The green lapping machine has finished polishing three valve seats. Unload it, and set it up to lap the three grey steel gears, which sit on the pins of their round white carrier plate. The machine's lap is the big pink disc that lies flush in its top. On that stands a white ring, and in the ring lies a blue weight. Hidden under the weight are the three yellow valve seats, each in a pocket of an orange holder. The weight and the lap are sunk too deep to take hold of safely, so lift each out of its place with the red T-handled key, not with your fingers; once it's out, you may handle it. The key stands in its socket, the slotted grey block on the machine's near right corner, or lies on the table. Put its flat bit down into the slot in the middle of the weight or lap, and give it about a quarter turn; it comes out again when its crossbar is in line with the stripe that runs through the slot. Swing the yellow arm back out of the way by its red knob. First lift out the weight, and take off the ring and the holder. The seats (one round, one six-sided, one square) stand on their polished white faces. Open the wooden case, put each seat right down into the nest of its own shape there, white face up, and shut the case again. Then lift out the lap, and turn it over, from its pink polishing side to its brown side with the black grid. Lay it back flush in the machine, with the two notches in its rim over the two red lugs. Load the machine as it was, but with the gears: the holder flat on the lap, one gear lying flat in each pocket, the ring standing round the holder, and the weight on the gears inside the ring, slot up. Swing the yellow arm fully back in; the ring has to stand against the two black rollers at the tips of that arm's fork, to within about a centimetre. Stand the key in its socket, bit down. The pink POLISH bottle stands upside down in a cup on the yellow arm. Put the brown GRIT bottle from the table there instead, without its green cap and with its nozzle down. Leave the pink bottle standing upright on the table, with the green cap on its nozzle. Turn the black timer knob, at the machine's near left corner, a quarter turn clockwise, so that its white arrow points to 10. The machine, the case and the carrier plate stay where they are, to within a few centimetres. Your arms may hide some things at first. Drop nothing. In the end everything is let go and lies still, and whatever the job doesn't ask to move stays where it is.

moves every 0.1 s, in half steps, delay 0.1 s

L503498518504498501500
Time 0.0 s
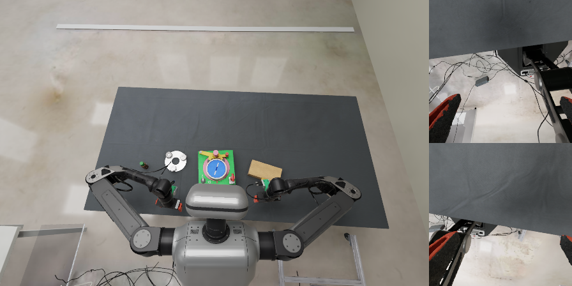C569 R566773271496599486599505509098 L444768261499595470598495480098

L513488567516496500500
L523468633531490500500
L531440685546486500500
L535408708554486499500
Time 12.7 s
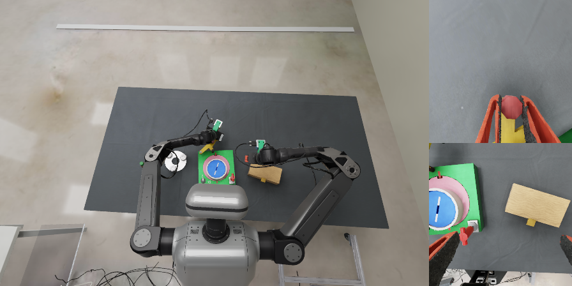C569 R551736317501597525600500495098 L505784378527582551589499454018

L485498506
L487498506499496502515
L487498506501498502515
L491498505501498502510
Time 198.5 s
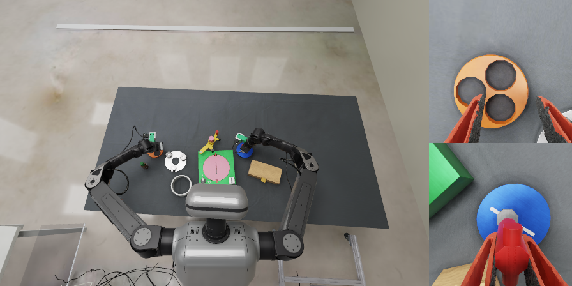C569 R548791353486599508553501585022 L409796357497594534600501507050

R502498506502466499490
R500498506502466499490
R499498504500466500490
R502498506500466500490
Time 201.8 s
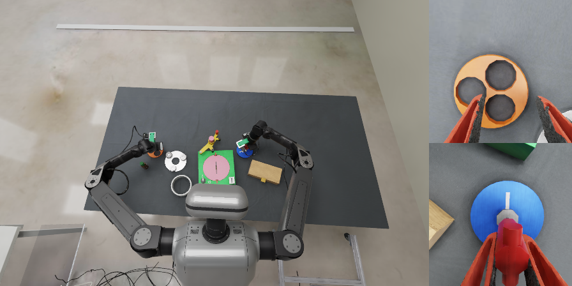C569 R550790356484598493460500592022 L409796357497594534600501507050

R499494498
R500492500
R502488499
R500484500
R502488499
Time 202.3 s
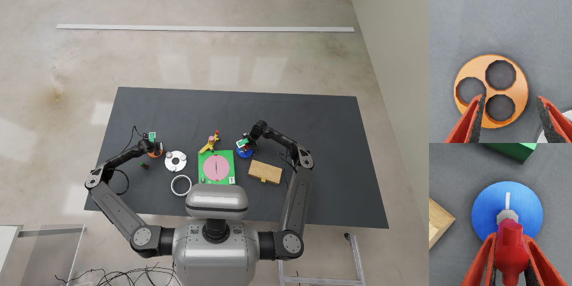C569 R550789356484598493460500592022 L409796357497594534600501507050

R504494499
R504500499
R503500497
hold
hold
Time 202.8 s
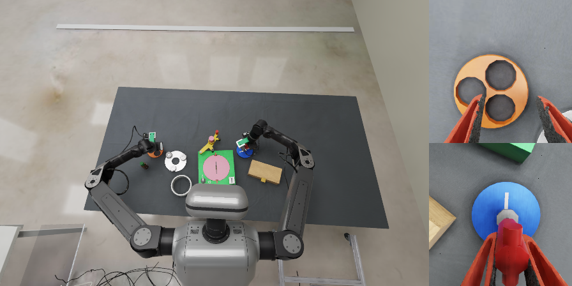C569 R550788356484598493460500592022 L409796357497594534600501507050

hold
hold
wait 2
R464468489500482500490
R402406463498448501490
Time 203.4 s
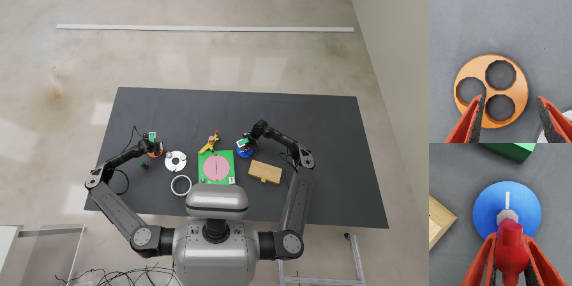C569 R550787354485598492459501591022 L409796357497594534600501507050

R382382456501436502490
R411418479505460503490
R464470498504486501490
R496498501
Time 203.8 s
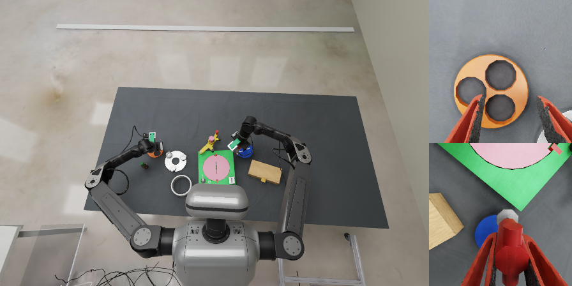C569 R534771349486598488435500576022 L409796357497594534600501507050

hold
R500504500
R500504500
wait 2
R483504492499488498490
R445510468501458498490
R392516433502422499490
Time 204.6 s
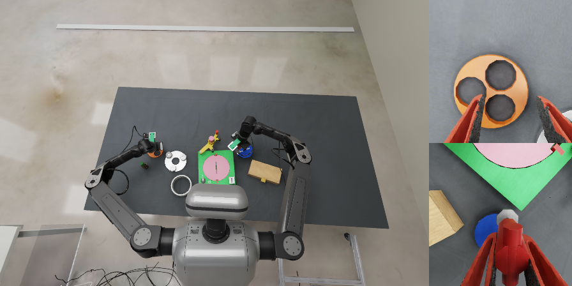C569 R533772348489599488427501569022 L409796357497594534600501507050

R351520398498396501490
R341516385498390501490
R362512393499402502490
R405506421499434502490
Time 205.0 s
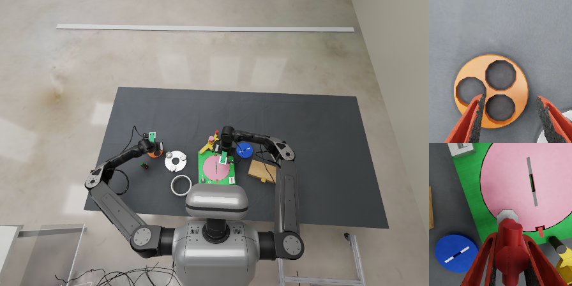C569 R512775333498599483401501514022 L409796357497594534600501507050

R453502459500472500490
R484500488500492500490
R495500497
hold
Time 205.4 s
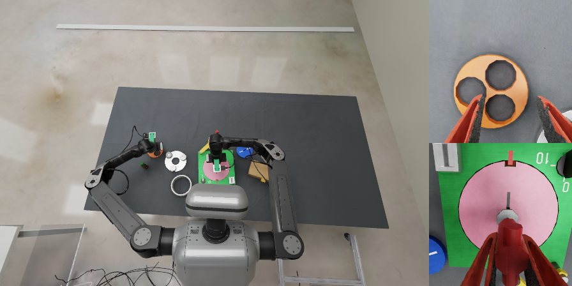C569 R503776325501598482400500494022 L409796357497594534600501507050

hold
R498506501
R497518503498504501490
R495522505496504501490
R494518500
R495508497
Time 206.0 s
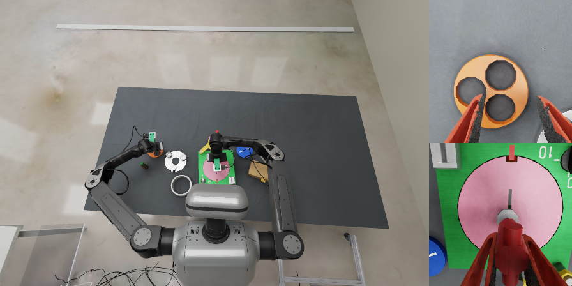C569 R503778326501598481400500495022 L409796357497594534600501507050

R495502497
R496500499
R496500499
R496500499
R496500499
hold
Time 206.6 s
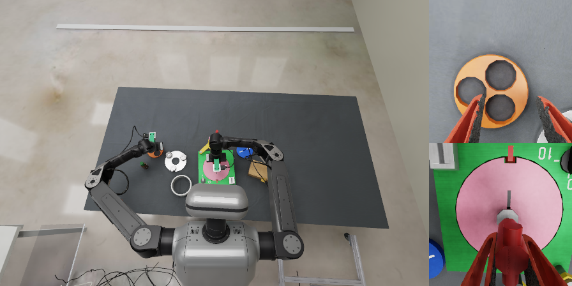C569 R503779326501598481400500495022 L409796357497594534600501507050

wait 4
R502502499
R501504498
R501504498
R503504497
R504504499
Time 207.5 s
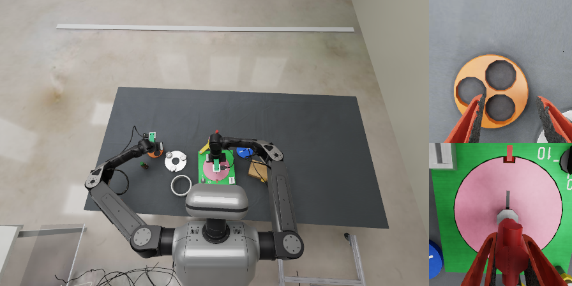C569 R502779326501598481400500495022 L409796357497594534600501507050

R504504499
hold
hold
hold
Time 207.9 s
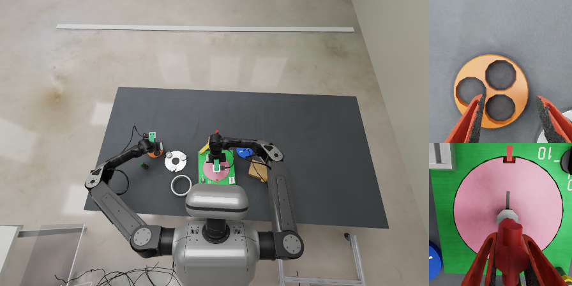C569 R502780326501598481400500495022 L409796357497594534600501507050

hold
R502502499
R500504500
R500506500
R500506500
R502506499
R500506500
